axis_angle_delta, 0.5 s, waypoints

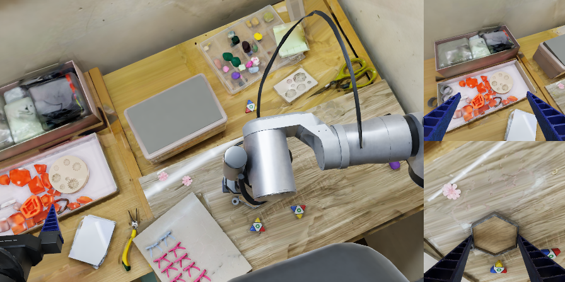R 253 -100 14, 0 0 -100, -31 -95 0, 71. L 339 321 170, 78 -21 -60, -26 -97 1, 103. Camera 181 19 957, 21 -7 -97, -32 -95 0

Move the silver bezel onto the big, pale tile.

right position: 0.0 0.2 2.4; rotation: -0.35 -0.92 -0.16 0.9; gripper: 5.4
